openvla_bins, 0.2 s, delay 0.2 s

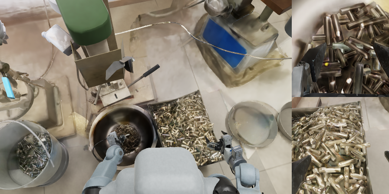R 376 205 1186, -23 -46 85, 96 -25 13, 101. L -201 286 1526, -7 -16 99, 92 -39 0, 65. Camera 1542, 0 -42 -91

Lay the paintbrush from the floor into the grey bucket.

128 128 128 128 128 128 255 110 107 108 127 131 137 167
